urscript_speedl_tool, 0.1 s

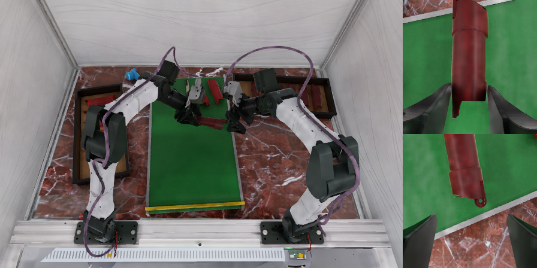R 119 804 537, -69 68 24, 33 -1 95, 74. L 0 829 558, 84 52 -16, -19 1 -98, 36. Camera 952, 1 86 51, 100 -1 0

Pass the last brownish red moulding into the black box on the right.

speedl(in_tool([-0.014, 0.005, 0.086, -0.02, -0.01, 0.05]), a=5) # right
rq_move(43) # right
speedl(in_tool([0.003, 0.004, 0.006, -0.02, 0.00, 0.03]), a=5) # left
rq_move(208) # left
